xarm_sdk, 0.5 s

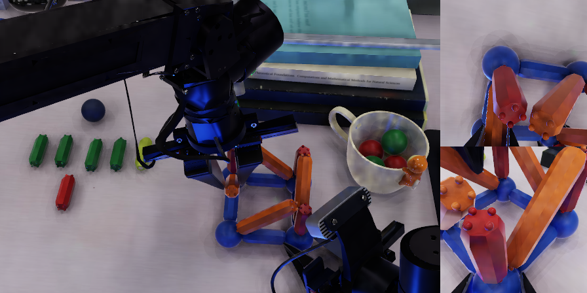R 308 -91 19, 64 67 -37, 72 -69 0, 34. L 354 -1 67, 3 -18 -98, 20 -96 18, 17. Camera -41 -26 609, 63 6 -77, 10 -100 0
right.set_servo_cartesian([307.7, -90.9, 18.6, -179.3, -68.1, 45.5])
right.set_gripper_position(325)
left.set_servo_cartesian([353.6, -0.8, 67.2, 169.5, 0.5, 11.7])
left.set_gripper_position(164)

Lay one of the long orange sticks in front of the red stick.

right.set_servo_cartesian([307.4, -90.5, 18.6, -178.4, -68.2, 45.2])
right.set_gripper_position(0)
left.set_servo_cartesian([347.1, 35.4, 65.0, 169.5, -1.6, 10.8])
left.set_gripper_position(0)
